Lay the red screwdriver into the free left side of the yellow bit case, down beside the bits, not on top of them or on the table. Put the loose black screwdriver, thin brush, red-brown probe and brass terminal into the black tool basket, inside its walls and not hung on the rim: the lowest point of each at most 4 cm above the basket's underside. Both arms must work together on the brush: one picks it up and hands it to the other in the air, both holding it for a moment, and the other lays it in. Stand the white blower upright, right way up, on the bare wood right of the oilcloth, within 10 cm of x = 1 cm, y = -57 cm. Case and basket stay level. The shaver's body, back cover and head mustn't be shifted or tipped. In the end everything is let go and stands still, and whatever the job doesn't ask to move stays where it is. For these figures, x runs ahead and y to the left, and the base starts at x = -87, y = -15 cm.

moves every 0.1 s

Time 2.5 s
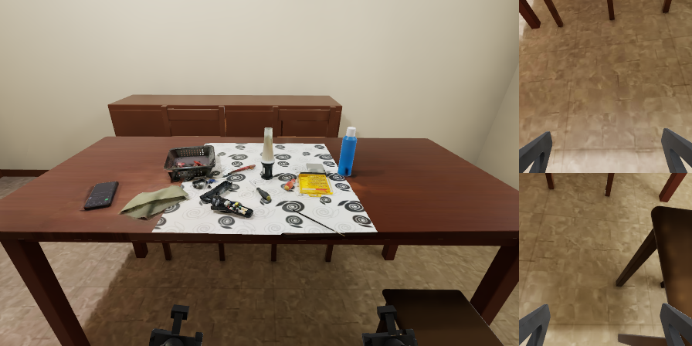C526 R589689365510562578599486499089e578656214 L442689365492562578599515498089e449656214 E500527

R500493500e500493500 L500493500e500493500 B500500502
R498484501e499486501 L500486500e500486499
R498477502e499481501 L500480500e500481499
R499474502e499479501 L500478500e500479499
R499474502e499478501 L500477500e500478499
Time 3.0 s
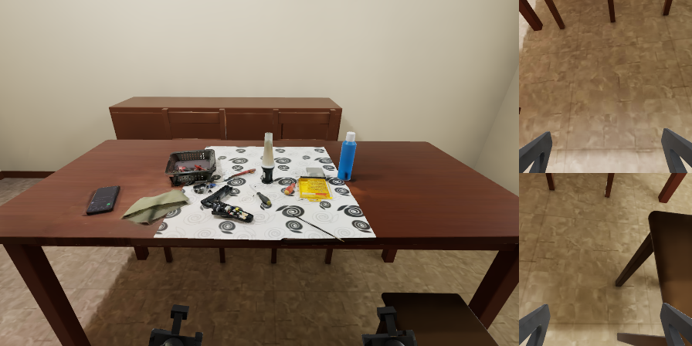C527 R590693365510562578599486499089e579660214 L444692365492562578599515498089e450660214 E500527

R498474502e499478501 L500477499e500478499
R498474502e500478501 L500477499e500478499
R499474502e500478501 L500478500e500478500
R499474502e499477501 L500478500e501477500
R499474502e499477501 L500478500e500477500
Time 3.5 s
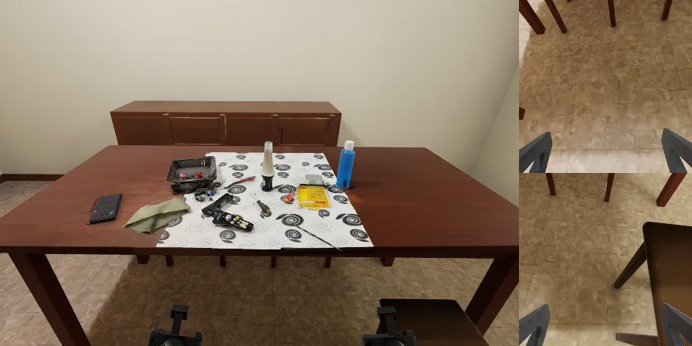C527 R590689365510562578599486499089e580656214 L444688365492562578599515498089e451656214 E500527

R499474502e499478501 L500477500e500478500
R499474502e499478501 L500477500e500478500
R499474502e499478501 L500478500e500478500
R499474502e499478501 L500478500e501478499
R499474502e499478501 L500477500e501478500
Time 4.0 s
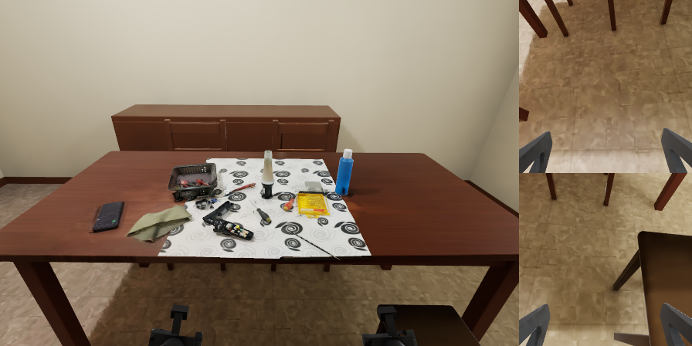C527 R588690365510562578599486499089e577657214 L442690366492562578599515498089e448657214 E500527

R499476501e500478501 L500477500e500478500
R499476501e500478501 L500478499e500478499
R500476501e500478501 L500478499e501478499
R500476501e500477501 L500478500e500478500
R499477501e500477500 L500477500e500477500
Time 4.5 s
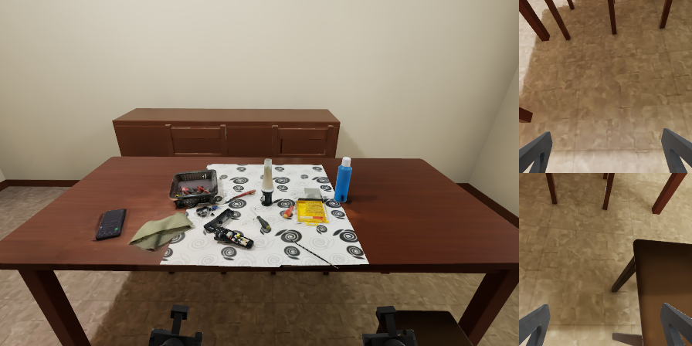C527 R590693363510562578599486498089e579660212 L444693364493562578599515498089e450660213 E500527

R499477501e500478500 L500477500e500478500
R500476500e500478500 L500477500e501478500
R500477500e500478500 L500478500e501478500
R500477501e500478500 L500478500e500478500
R500477501e500478501 L500478500e500478500
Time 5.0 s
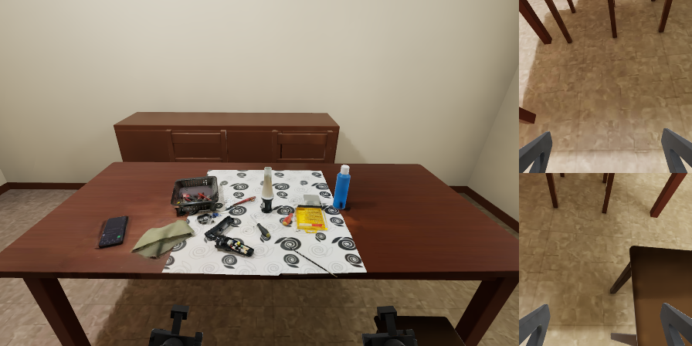C527 R589692367509562578599486500089e580660216 L443692366491562578599515499089e451659215 E500527

R500477501e499478500 L500478500e500478500
R500477501e499477500 L500478500e501477500
R499477500e500477500 L500478499e501477499
R500477500e500478500 L500477500e500478499
R500477500e500478500 L500477500e500478500
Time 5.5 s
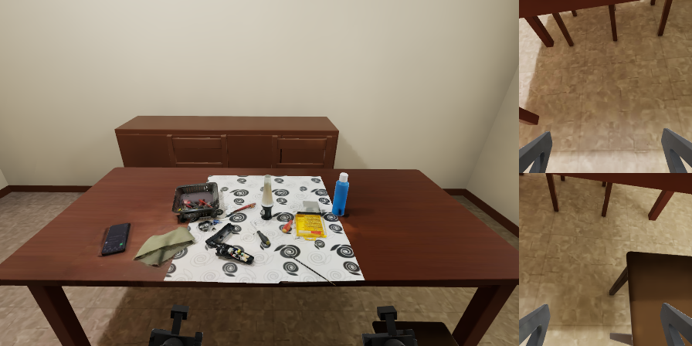C527 R587692364510562578599486498089e576659213 L441692365493562578599515498089e447659214 E500527

R499477501e500478501 L500477500e501478500
R500477501e500478501 L500477500e500478500
R500477501e500478501 L501478500e500478500
R499477501e500478500 L500478500e500478500
R500477500e500478500 L500478500e500478500
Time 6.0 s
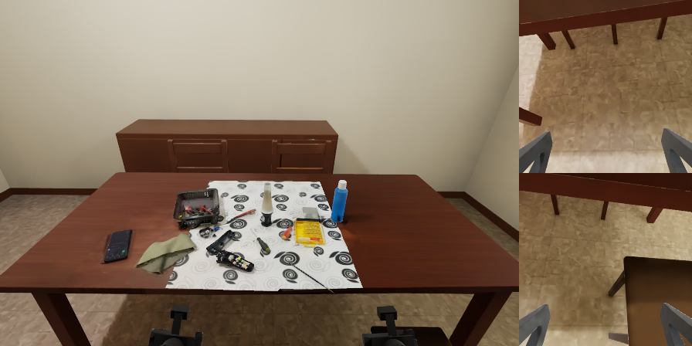C527 R589689364510562578599486498089e577656213 L443689365493562578599515497089e448656214 E500527

R500477500e499478500 L500477500e500478500
R500477500e499477500 L500477500e501477499
R499476501e500477501 L500477500e500477499
R500477501e500478501 L500477500e500478499
R500477501e500478501 L500478499e500478499
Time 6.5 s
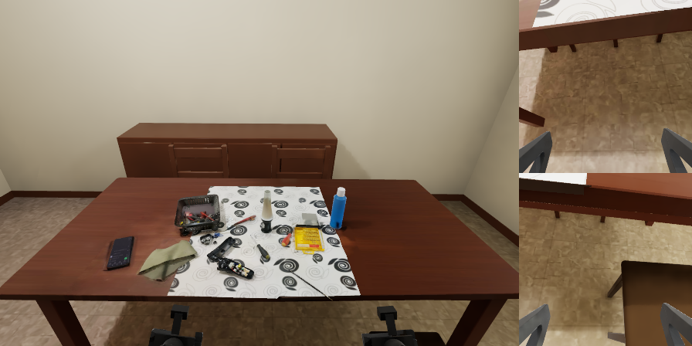C527 R589689364510562578599486499089e578656213 L443689364492562578599515498089e449656213 E500527

R500477501e500478500 L500478499e501478499
R499477501e500478500 L500478500e500478500
R499477500e500478500 L500478500e500478500
R500477500e500478500 L500478500e500478500
R500477500e500478500 L500477500e500478500
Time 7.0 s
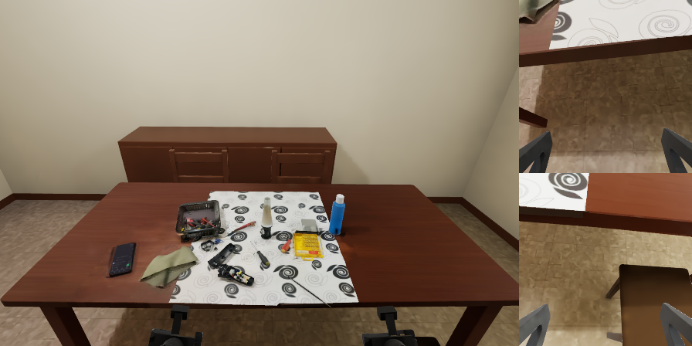C527 R591689364510562578599486499089e580657213 L444689364492562578599515498089e451657213 E500527

R500477501e500477500 L500477500e500477500
R500477501e500477500 L500477500e500477500
R500477500e500478500 L500477500e501478500
R499477500e500478500 L500477500e500478500
R499478500e499478500 L500478500e501478499
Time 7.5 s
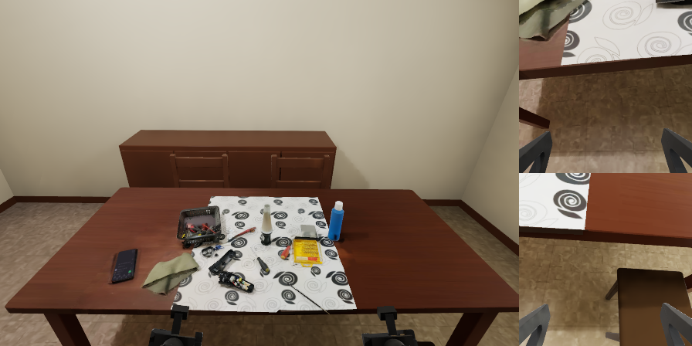C527 R590692366509562578599486500089e580659215 L443692365491562578599515499089e451659214 E500527

R500478500e499478500 L500478500e501478500
R500477500e500478500 L500478500e500478499
R500477500e500478500 L500478499e500478499
R500477501e500478501 L500478499e501478499
R499477501e500478501 L500477500e501478500
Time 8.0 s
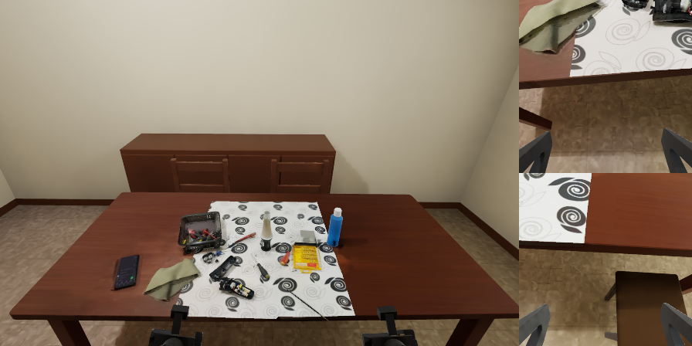C527 R590689365510562578599486499089e580656213 L444689364492562578599515498089e451656213 E500527

R500477500e500477500 L500477500e500478500
R500477500e500477500 L500477500e500477500
R500484500e500483500 L500484500e501484500
R500491501e500491501 L500490500e501491500
R499496500e500496500 L501496500e500496500
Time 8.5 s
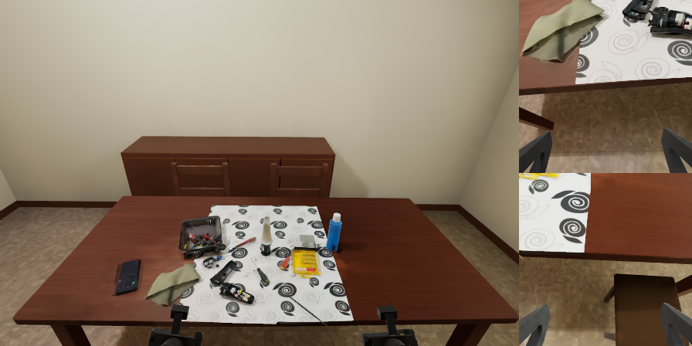C527 R592693367510561578599486499089e582660216 L446693367492562578599515498089e453660216 E500527

R499498500e500498500 Le500498500
Re500498500 Le501498500
Re500498501 Le501498500
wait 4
R500492500e500492500 L500492500e500492500
R500485500e500485500 L500485500e500485500
R500479500e500480500 L500480500e500480500
R500478500e500478500 L500478500e500478500
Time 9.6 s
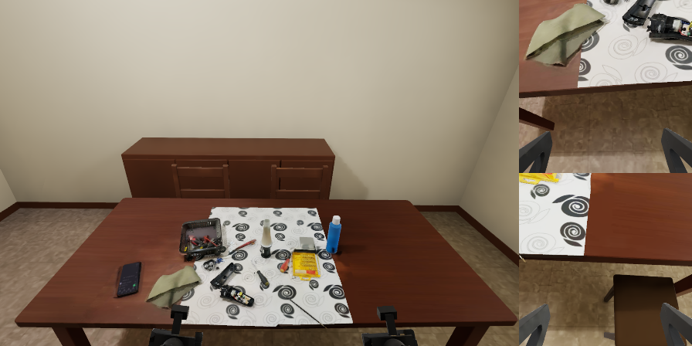C528 R590692364510561578599486499089e579659212 L444692364492562578599515498089e450659213 E500527

R500478500e500478500 L500478500e500478500
R500478500e500478500 L500478500e500478500
R500478500e500478500 L500478500e500478500
R501478500e500478500 L500478500e500478500
R500477500e500477500 L500477500e500477500
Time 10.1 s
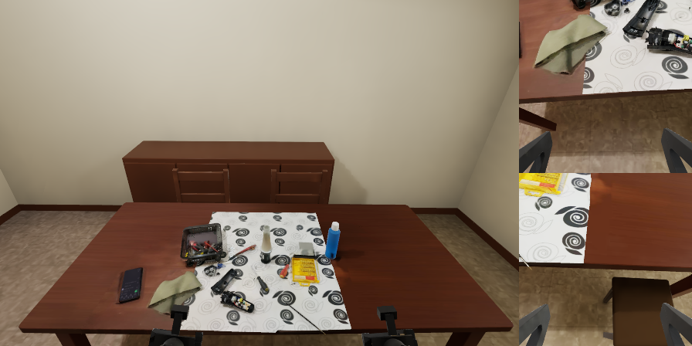C527 R589688365510561578599486499089e578656214 L443688365492562578599515498089e449655214 E500527

R500477500e500477500 L500477500e500477500
R500478500e500478500 L500478500e500478500
R500480500e500481500 L500480500e500481500
R500487500e500487500 L500487500e500487500
R501493500e500493500 L500493500e500493500
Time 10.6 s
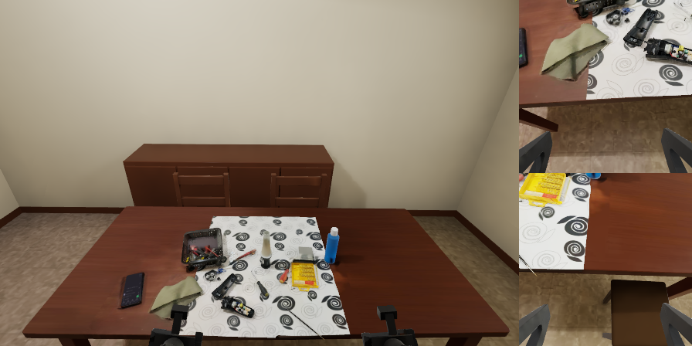C527 R592695363510561578599486499089e581663212 L446695364492562578599515498089e452663212 E500527

R501498500e500497500 L500498500e500497500
Re500498500 Le500498500
Re500498500 Le500498500
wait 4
R491499499500497500500 L494498496499499499500
R483498498500495501500 L489497492498499499500
R463497496499488502500 L478495484495498498500
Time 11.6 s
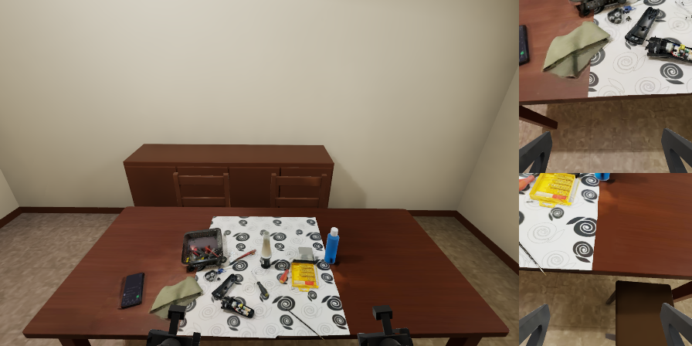C527 R585690364506561579599487503089e579658213 L442690364494564577599513497089e448658214 E500527

R450495494499484502500 L469495477493497497500
R439495492498481501500 L462494473493496498500
R437494491499480501500 L463494472493496498500
R435493492499478502500 L465495471492496497500
R437491494499479502500 L464494472492496497500
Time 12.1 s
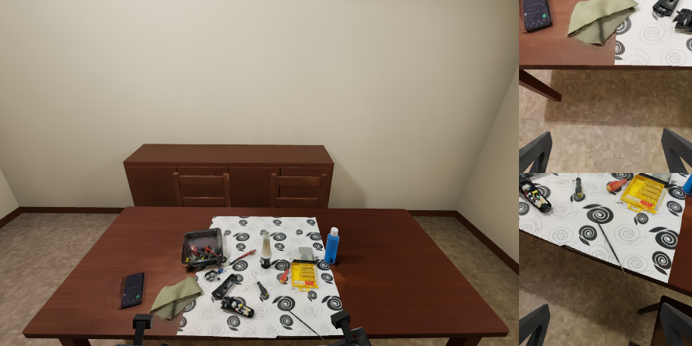C527 R551690359475564572592493539089e585657213 L424688351492574567600508503089e440656208 E500527

R439489497500479501500 L464493473492496497500
R437489497500479502500 L464494473493497497500
R436490496500479502500 L458494468490497496500e391455477
R437492496500480502500 L446492460488495497500e385444476
R436491497500479502500 L440492456486495497500e385436476
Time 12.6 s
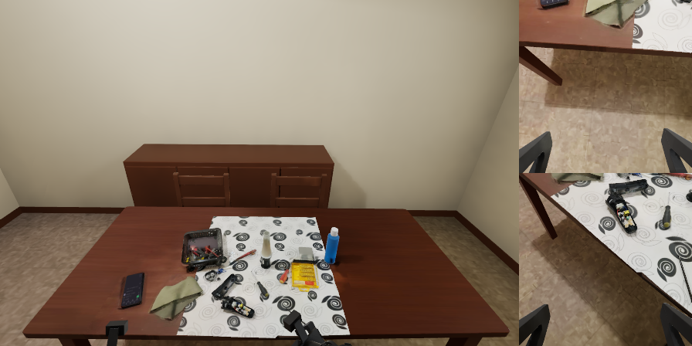C527 R516687355446563556571498571089e588656225 L413686344493579561600503508089e420649202 E500527

R435490498500479502500 L437490452485495496500e390431476
R441489499500481502500 L442491455486495496500e403434479
R445489500500482502500 L449491459487495497500e416438482
R459491501501487501500 L460492468490497498500e430444487
R472492503501492501500 L471493478493498499500e443452493
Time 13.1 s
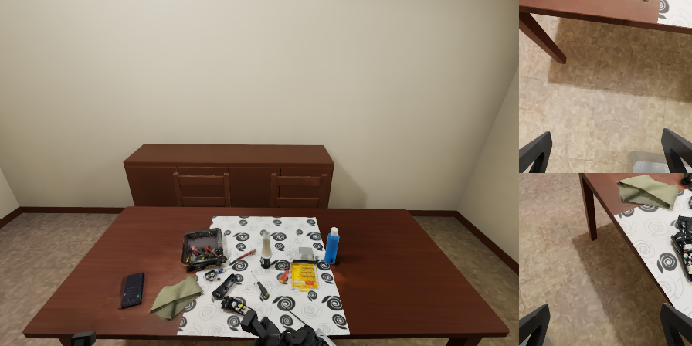C527 R490685352431563536547501588089e585654240 L401685334494585553599500511089e398636197 E500527

R489495503501497501500 L481494486495499501500e461465497
R497499501 L489496493497500501500e479480499
L497497498
L502500499
hold
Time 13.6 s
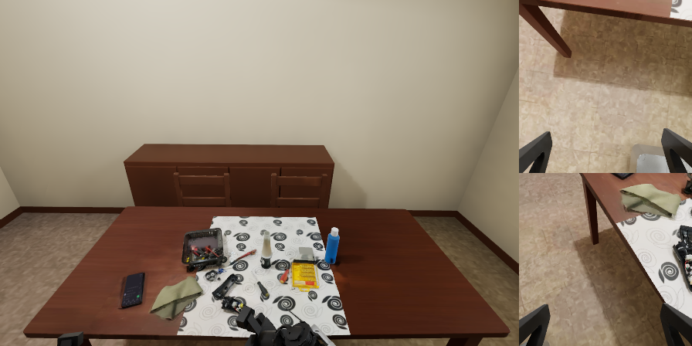C527 R487683353429561535545500589089e583654242 L395683331493587549599501513089e388628197 E500527

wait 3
B504502497
B509504495
B513506493
B516508492
B518510491
R500498501 B518510491
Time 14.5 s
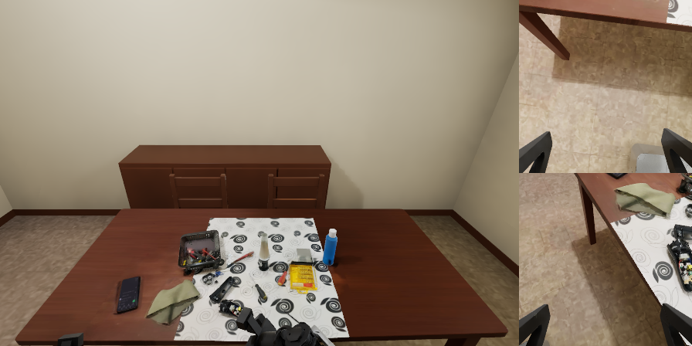C527 R486682353429561535544500590089e583653243 L394683330493587549599501514089e388627196 E500527

B518510491
B518510491
B518510492
B518510492
B518510492
